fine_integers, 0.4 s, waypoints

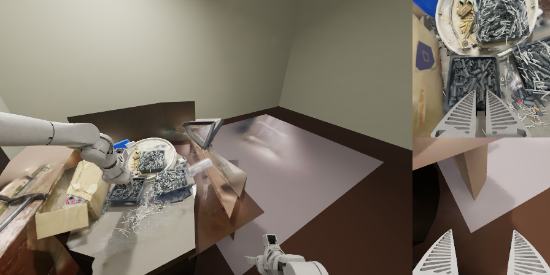R 432 -216 -152, 50 2 -87, 1 -100 -2, 119. L 623 407 97, 38 9 -92, 2 -100 -9, 19. Base. Camera 40 23 698, 87 1 -49, 1 -100 0
43203,-21641,-15213,-30138,-39,-8038,11921,62341,40720,9697,-29946,-91,-5962,1855,0,0,0

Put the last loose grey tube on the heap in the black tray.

43207,-21640,-15198,-30142,-38,-8026,11921,50479,33912,12758,-30558,4005,-3207,2038,0,0,-2
